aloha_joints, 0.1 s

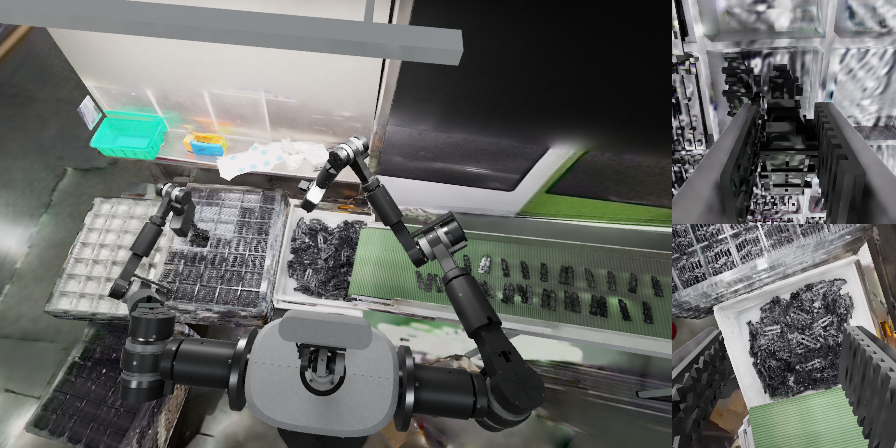R joints -13 110 55 -51 44 103 -20, 543 114 579, 11 32 -94, 95 -32 0, 46. L joints -115 -56 110 -90 -41 102 -111, 542 605 281, 1 -2 -100, 100 6 1, 22. Camera -97 -20 1582, 49 3 -87, 11 -99 2
[-2.013, -0.977, 1.928, -1.568, -0.713, 1.779, -1.932, 0.28, -0.233, 1.918, 0.953, -0.896, 0.763, 1.792, -0.357, 0.58]

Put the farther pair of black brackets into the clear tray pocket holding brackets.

[-2.012, -0.973, 1.926, -1.565, -0.718, 1.781, -1.927, 0.00, -0.236, 1.911, 0.945, -0.903, 0.766, 1.793, -0.373, 0.57]
